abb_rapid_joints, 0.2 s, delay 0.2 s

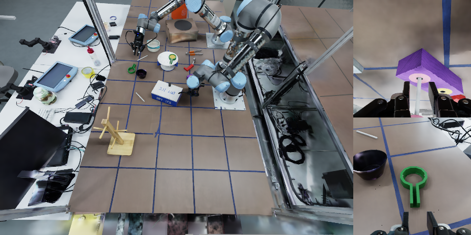R joints 92 -37 71 -144 -41 -65, 804 -11 74, 19 76 -62, 97 -24 0, 27. L joints -52 -83 -137 -86 71 -33, 274 308 81, -23 -62 -75, 97 -22 -11, 28. Camera 467 1124 1014, -4 -47 -88, -100 -2 5
T_ROB_R: MoveAbsJ [91.7,-37.5,71.1,-144.4,-41.0,-65.3], vmax, fine, tool0;
T_ROB_R: g_MoveTo 26.7;
T_ROB_L: MoveAbsJ [-51.6,-83.1,-137.5,-86.1,70.5,-33.1], vmax, fine, tool0;
T_ROB_L: g_MoveTo 28.3;

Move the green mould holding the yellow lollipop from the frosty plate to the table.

T_ROB_R: g_MoveTo 26.2;
T_ROB_L: MoveAbsJ [-77.0,-93.0,-120.9,-82.2,86.8,-62.0], vmax, fine, tool0;
T_ROB_L: g_MoveTo 28.2;
